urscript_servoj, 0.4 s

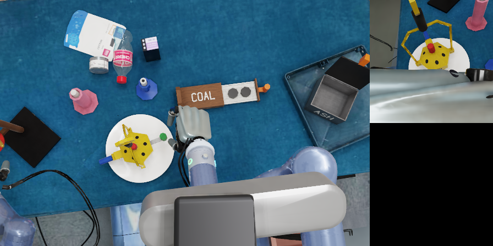R joints 89 -90 43 -113 39 100 -47, 365 32 211, -13 68 -72, 98 -1 -19, 35, tips -34 82 131, -32 137 132, -28 83 92, -42 84 79, -72 97 92. L joints -39 -56 -9 -124 -12 83 3, 326 483 176, 54 -42 -73, 46 87 -16, 35, tips 17 79 125, 15 136 127, 15 85 84, 29 85 71, 58 99 87. Camera 239 3 1121, 16 -1 -99, -6 -100 0
servoj([1.5538, -1.5665, 0.7453, -1.9709, 0.6890, 1.7382, -0.8244]) # right
rq_move(158) # right
set_thumb([-0.034, 0.082, 0.131]) # right
set_index([-0.032, 0.137, 0.132]) # right
set_middle([-0.028, 0.083, 0.092]) # right
set_ring([-0.042, 0.084, 0.079]) # right
set_little([-0.072, 0.097, 0.092]) # right
servoj([-0.6835, -0.9784, -0.1652, -2.1710, -0.2040, 1.4436, 0.0437]) # left
rq_move(159) # left
set_thumb([0.017, 0.079, 0.125]) # left
set_index([0.015, 0.136, 0.127]) # left
set_middle([0.015, 0.085, 0.084]) # left
set_ring([0.029, 0.085, 0.071]) # left
set_little([0.058, 0.099, 0.087]) # left

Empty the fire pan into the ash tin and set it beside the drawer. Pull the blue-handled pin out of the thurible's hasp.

servoj([1.3204, -1.5646, 0.5219, -2.1213, 0.2912, 1.5836, -0.6905]) # right
rq_move(138) # right
servoj([-0.6663, -1.1280, -0.0483, -2.2479, 0.0394, 1.6522, 0.0668]) # left
rq_move(141) # left
set_thumb([0.017, 0.080, 0.124]) # left
